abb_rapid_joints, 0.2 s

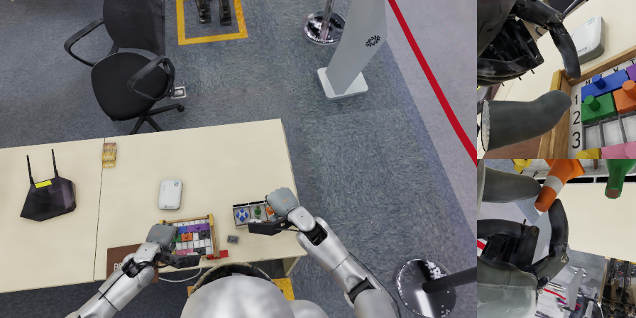R joints -25 -19 39 -91 63 26 9, 436 -133 147, 7 -2 -100, 73 68 4, 10, tips -35 153 33, -10 161 82, -19 120 31, -40 123 35, -59 115 34. L joints -15 36 -46 -101 -37 -19 29, 355 221 84, 6 3 -100, -97 25 -5, 19, tips 45 -120 83, 40 -147 118, 16 -111 61, -1 -116 67, -23 -112 66. Camera 35 -6 1305, 46 -1 -89, -6 -100 -2
T_ROB_R: MoveAbsJ [-25.1,-18.6,38.8,-91.1,62.8,25.5,8.9], vmax, fine, tool0;
T_ROB_R: g_MoveTo 10.4;
T_ROB_R: Set_thumb [-35.4,153.3,33.2];
T_ROB_R: Set_index [-9.6,161.0,82.1];
T_ROB_R: Set_middle [-19.2,120.3,30.5];
T_ROB_R: Set_ring [-39.7,123.0,35.3];
T_ROB_R: Set_little [-58.9,115.1,34.3];
T_ROB_L: MoveAbsJ [-15.3,35.7,-45.9,-101.2,-37.5,-19.2,29.1], vmax, fine, tool0;
T_ROB_L: g_MoveTo 19.0;
T_ROB_L: Set_thumb [44.5,-120.2,83.3];
T_ROB_L: Set_index [40.1,-147.2,118.1];
T_ROB_L: Set_middle [16.1,-110.7,60.7];
T_ROB_L: Set_ring [-1.3,-115.6,67.1];
T_ROB_L: Set_little [-22.6,-112.3,65.9];

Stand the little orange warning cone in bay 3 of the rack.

T_ROB_R: MoveAbsJ [-26.0,-19.3,38.7,-86.1,63.1,21.5,6.5], vmax, fine, tool0;
T_ROB_R: g_MoveTo 5.3;
T_ROB_R: Set_thumb [-35.6,153.3,33.2];
T_ROB_R: Set_index [-9.6,161.1,82.1];
T_ROB_L: g_MoveTo 24.1;
T_ROB_L: Set_thumb [44.5,-120.3,82.9];
T_ROB_L: Set_index [40.1,-146.5,117.9];
T_ROB_L: Set_middle [16.1,-110.8,60.6];
